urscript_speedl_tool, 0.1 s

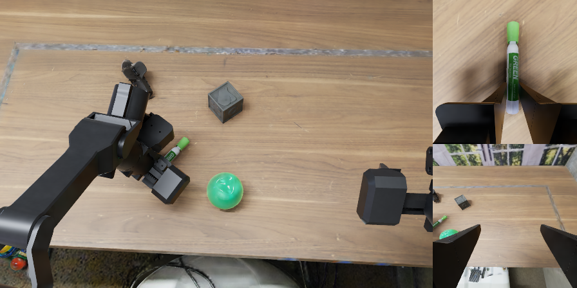R 256 485 195, 3 66 75, 100 0 -4, 86. L -125 740 310, 21 95 22, 77 -2 -64, 14. Camera 758, -1 90 44, 100 1 0

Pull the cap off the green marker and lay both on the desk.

speedl(in_tool([0.000, 0.000, 0.000, 0.00, 0.00, 0.00]), a=5) # right
rq_move(0) # right
speedl(in_tool([0.003, -0.001, -0.043, -0.01, 0.00, 0.02]), a=5) # left
rq_move(255) # left
